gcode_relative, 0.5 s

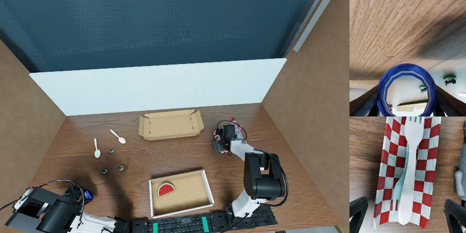R 387 -318 50, 47 -16 -87, 8 -97 22, 83. L 158 451 63, 32 -48 -82, 81 58 -2, 52. Camera -45 9 872, 65 -4 -76, -8 -100 -2

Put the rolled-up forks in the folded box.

T1 G91 G1 X0.6 Y-0.6 Z1.0 A-0.1 B-0.4 C0.0 S83.2
T2 G91 G1 X0.0 Y0.0 Z0.0 A0.0 B0.0 C0.0 S10.5
